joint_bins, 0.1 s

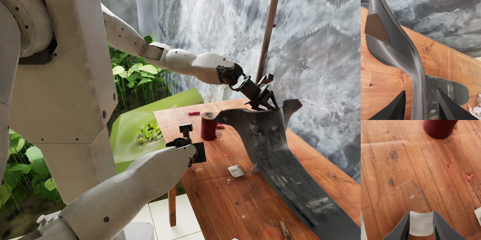R joints -12 -44 48 115 0 -26 36, 415 -4 82, 24 71 -67, 96 -8 25, 25. L joints 41 42 -54 -97 118 1 -43, 718 111 207, 76 -30 -58, 23 -71 67, 34. Camera 362 -622 626, 0 84 -54, 100 0 0

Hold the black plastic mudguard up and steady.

128 128 127 128 127 128 128 52 130 129 124 128 129 127 129 97
